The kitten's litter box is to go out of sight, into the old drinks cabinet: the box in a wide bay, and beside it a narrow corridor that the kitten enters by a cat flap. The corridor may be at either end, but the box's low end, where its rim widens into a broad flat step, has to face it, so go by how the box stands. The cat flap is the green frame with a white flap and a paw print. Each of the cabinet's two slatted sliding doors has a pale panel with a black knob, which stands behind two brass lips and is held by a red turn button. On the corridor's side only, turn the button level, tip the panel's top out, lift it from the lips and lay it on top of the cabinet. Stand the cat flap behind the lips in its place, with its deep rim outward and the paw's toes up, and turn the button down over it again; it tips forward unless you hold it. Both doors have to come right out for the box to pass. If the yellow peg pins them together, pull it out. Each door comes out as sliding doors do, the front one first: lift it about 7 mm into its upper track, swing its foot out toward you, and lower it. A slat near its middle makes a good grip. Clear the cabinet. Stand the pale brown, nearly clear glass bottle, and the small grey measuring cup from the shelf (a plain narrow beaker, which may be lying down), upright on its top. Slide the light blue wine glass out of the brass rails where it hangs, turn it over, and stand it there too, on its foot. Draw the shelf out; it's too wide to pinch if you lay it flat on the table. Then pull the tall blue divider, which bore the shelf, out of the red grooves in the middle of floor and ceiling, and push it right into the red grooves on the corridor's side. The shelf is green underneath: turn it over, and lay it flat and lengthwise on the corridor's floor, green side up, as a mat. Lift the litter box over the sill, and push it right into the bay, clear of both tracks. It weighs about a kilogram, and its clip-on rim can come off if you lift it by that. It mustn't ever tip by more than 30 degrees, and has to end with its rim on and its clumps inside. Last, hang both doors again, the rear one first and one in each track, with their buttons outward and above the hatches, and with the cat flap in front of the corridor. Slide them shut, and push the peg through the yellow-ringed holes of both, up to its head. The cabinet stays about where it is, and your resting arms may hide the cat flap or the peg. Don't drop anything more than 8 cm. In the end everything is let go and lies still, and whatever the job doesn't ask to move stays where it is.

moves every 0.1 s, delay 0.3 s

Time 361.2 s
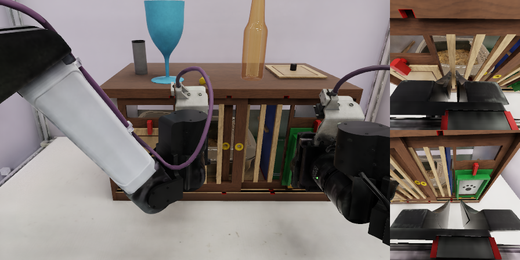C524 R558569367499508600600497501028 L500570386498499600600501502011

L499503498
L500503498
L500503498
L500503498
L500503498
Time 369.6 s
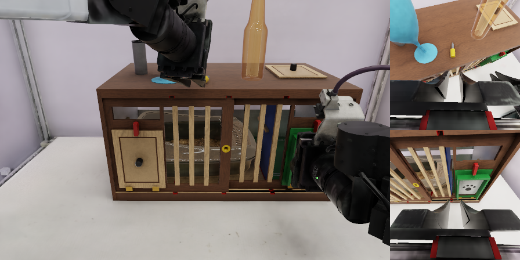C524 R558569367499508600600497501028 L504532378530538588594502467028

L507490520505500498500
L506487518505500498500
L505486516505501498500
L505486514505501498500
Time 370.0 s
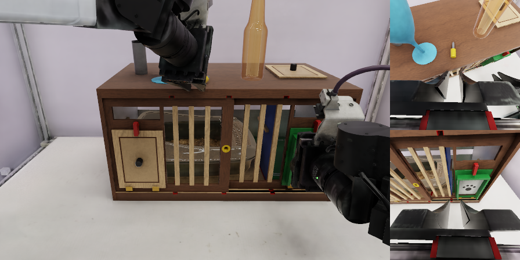C524 R558569367499508600600497501028 L504534380529539587595503467028

L504487514505501498500
L504487514505500498500
L505487514505500497500
L504488512504500498500
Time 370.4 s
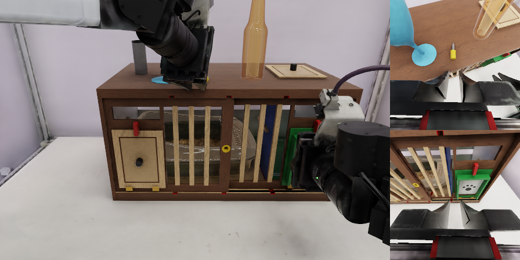C524 R558569367499508600600497501028 L504534381529539587594503467028

L503492507503501498500
L502495503
hold
hold
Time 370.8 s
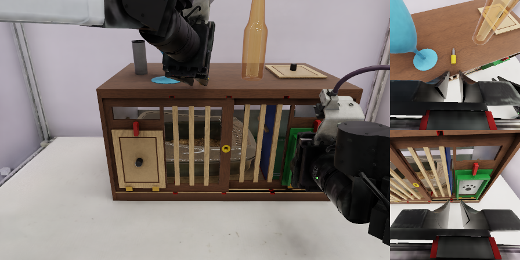C524 R558569367499508600600497501028 L505532384529536589595502468028

hold
L499501499
L499501499
L499501499
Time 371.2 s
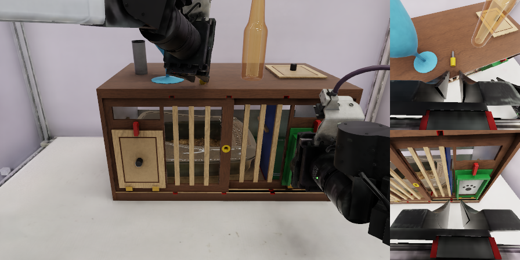C524 R558569367499508600600497501028 L506531385531535589594502467028

L499502499
L499501499
L499501499
L499501499
L500505501499498501500
L501509504498496502500
L501509504498496502500
L502508503498497501500
L500506501498497501500
L499502500499497500500
L499502500499497500500
L499502500499497500500
L502504505
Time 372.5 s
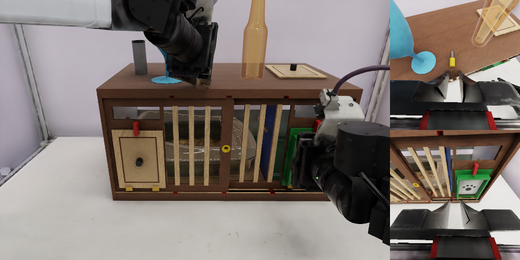C524 R558569367499508600600497501028 L506532386530536588594503467028

L505506511
L507509515
L506511518
L503510518
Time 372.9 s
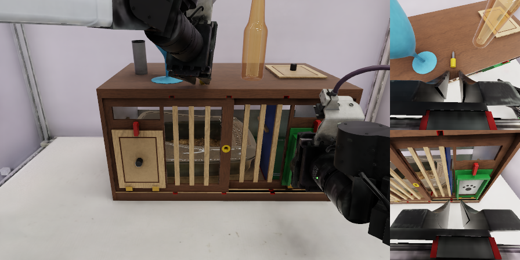C524 R558569367499508600600497501028 L506532387528535589595502469028

L502510519
L501510513
L502510508
L501510504498502502500
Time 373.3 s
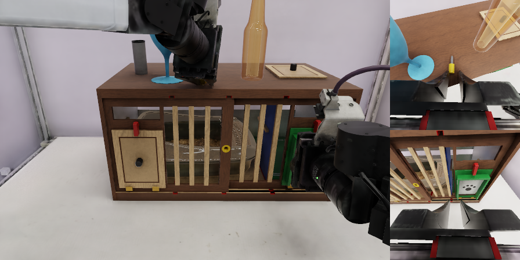C524 R558569367499508600600497501028 L508534391527536589595502470028

L501510503498502502500
L501510502498502502500
L501510502498502502500
L500510501498502502472
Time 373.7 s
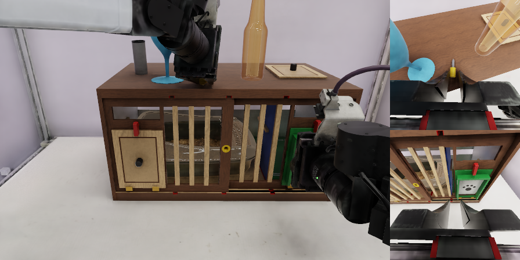C524 R558569367499508600600497501028 L509534393526535590596501471028

L500510501498502502472
L500510500498502502483
L501510499498502503487
L500510499498501503487
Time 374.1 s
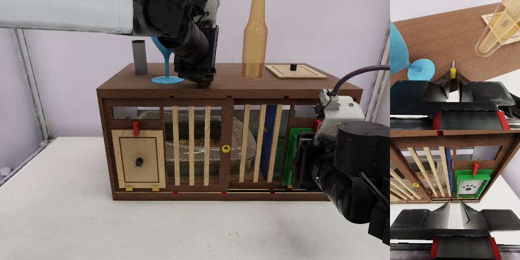C524 R558569367499508600600497501028 L509534394527534590596501471016

L500509498498501502487
L500509498
L500509498
L500509498
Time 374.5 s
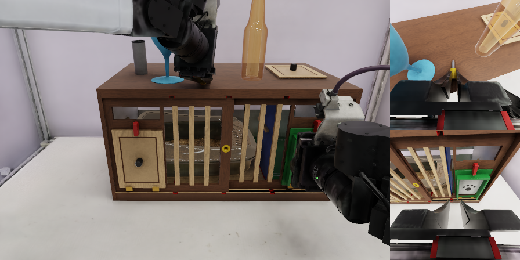C524 R558569367499508600600497501028 L509534394527534590595502470014

L500509498
L498501496498500502490
L497493494497499503490
L496484487498498501490
L496476480499497500490
L495478465501496499490
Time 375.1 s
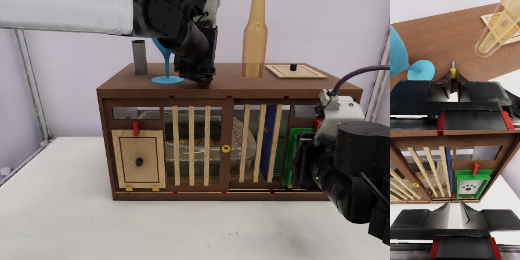C524 R558569367499508600600497501028 L509534395528534590595502470014

L494479453502496498490
L494481445502496497490
L493482444503495496490
L492482448504493494490
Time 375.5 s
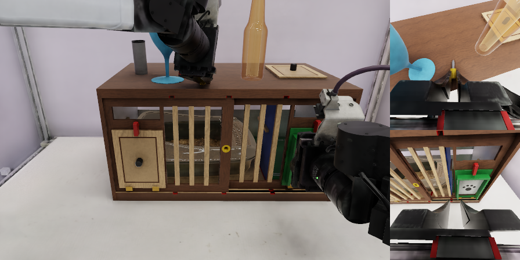C524 R558569367499508600600497501028 L509534392526537589596503471014

L492483452505492493490
L496490458506489491490
L501499464508487490490
L502493475510485487490
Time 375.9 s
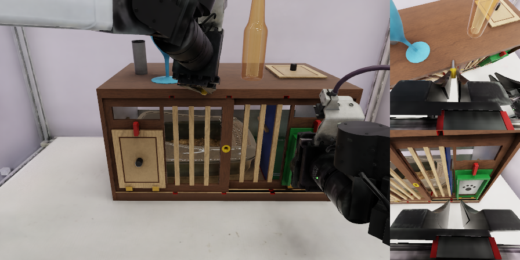C524 R558569367499508600600497501028 L509535375526538589595504470015

L505490487513484485490
L508486498515482482490
L512491504515482481490
L510488507513484483490
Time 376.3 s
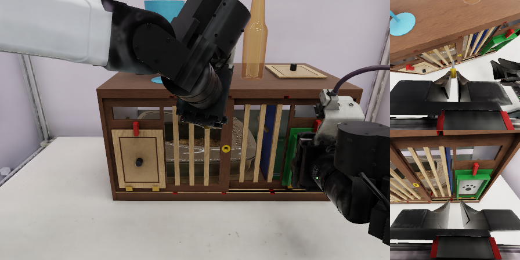C524 R558569367499508600600497501028 L511548362521542588596510472014

L512494505512485485490
L513495504512485485490
L515501503512485485490
L513498503511487487490
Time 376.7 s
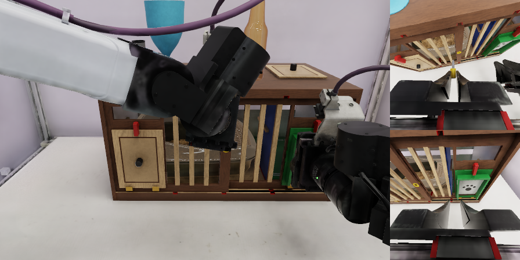C524 R558569367499508600600497501028 L513556361513538592598509482014

L513500503511487488490
L515498504511488488490
L517499504512488488490
L516496511510491489490
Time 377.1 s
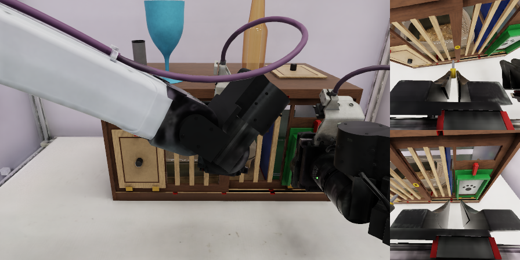C524 R558569367499508600600497501028 L516567361506536593599509490014

L515488517510492489490
L513474518510494488490
L511466522511494487490
L509460526511494487490
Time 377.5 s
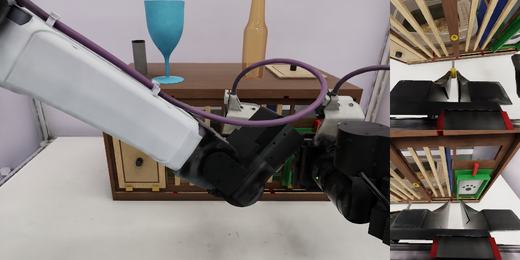C524 R558569367499508600600497501028 L519579361501535594599512494014

L509459527510495488490
L510461524509496488490
L512461520509497489490
L513462518509497488490
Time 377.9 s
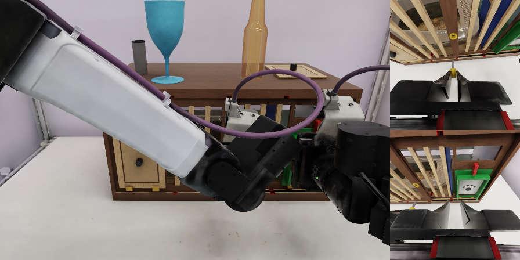C524 R558569367499508600600497501028 L519581364500534594599512496014

L514462518509497488490
L513462519509497488490
L512461520509497488490
L512461517509497488490
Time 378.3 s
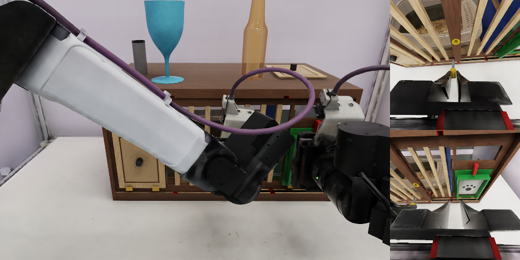C524 R558569367499508600600497501028 L518581368498534594599512498014

L513460514509497488490
L514460512509497488490
L514461510509497488490
L513461510508497489490
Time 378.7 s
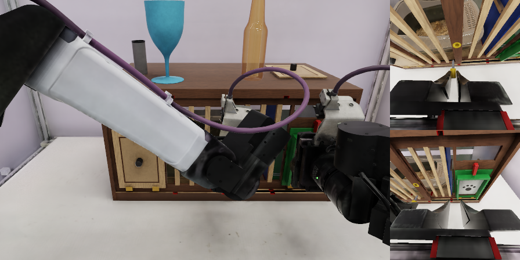C524 R558569367499508600600497501028 L518582370498534594599512498014

L513462510508497489490
L511464509508497490490
L505474506506497493490
L498485502504498496490
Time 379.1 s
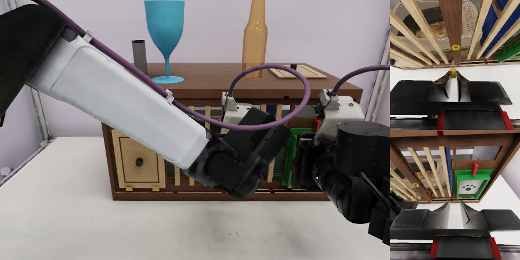C524 R558569367499508600600497501028 L519579371498533595600510498014

L497490500503498498490
L497492500
L497494499
L497496498
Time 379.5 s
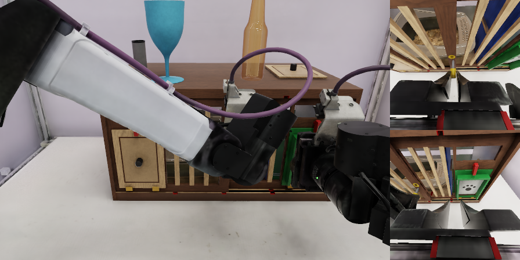C524 R558569367499508600600497501028 L522574373499528596600503500014

L498498498
L499502498
L499506498
L499507498498501502490
